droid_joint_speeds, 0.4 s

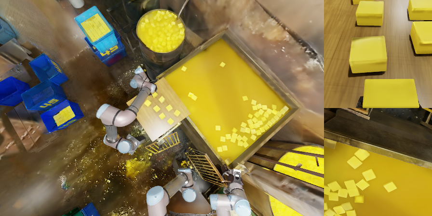R joints 44 -127 110 -94 -69 -40, 375 -409 1071, 49 0 -87, 2 100 1, 88. L joints 101 -57 86 -96 -128 -54, 577 435 747, -19 -65 -73, -96 27 0, 48. Camera 323 160 2077, 13 9 -99, 57 -82 0

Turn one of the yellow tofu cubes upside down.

[0.00, 0.00, 0.00, 0.00, 0.00, 0.00, 0.00, -0.02, -0.05, 0.05, -0.10, 0.06, -0.08, 0.25]
